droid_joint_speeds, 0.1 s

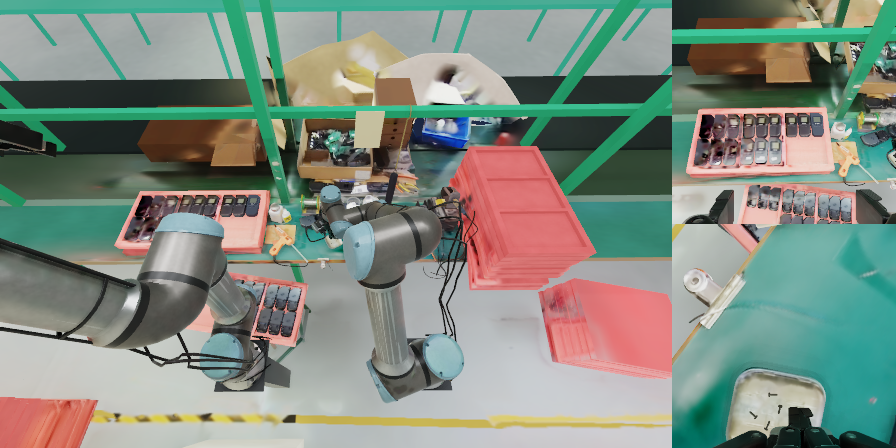R joints 109 -55 103 -138 -90 72, 529 8 21, 0 0 -100, 80 60 0, 2. L joints -1 -85 -28 -156 60 -90, 270 525 785, 49 0 -87, -1 -100 -1, 88. Camera -101 -16 1126, 53 0 -85, -1 -100 -1

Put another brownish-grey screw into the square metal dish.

[-0.02, -0.05, 0.01, 0.04, 0.00, -0.01, 0.83, 0.00, 0.00, 0.00, 0.00, 0.00, 0.00, 0.00]
